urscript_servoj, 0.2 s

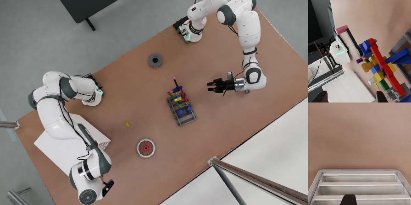R joints -27 7 16 -99 -9 96 -28, 535 -663 346, -19 -8 -98, 33 -95 1, 0. L joints -8 28 2 -104 -55 84 -105, 478 254 236, -52 -77 -37, 54 4 -84, 56. Camera 547 -258 1466, -16 9 -98, 56 83 -1
servoj([-0.4647, 0.1231, 0.2853, -1.7247, -0.1539, 1.6755, -0.4834]) # right
rq_move(255) # right
servoj([-0.1368, 0.4874, 0.0394, -1.8120, -0.9643, 1.4693, -1.8382]) # left
rq_move(96) # left

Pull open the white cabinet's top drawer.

servoj([-0.5253, -0.0417, 0.2377, -1.8497, -0.0625, 1.7281, -0.5855]) # right
rq_move(140) # right
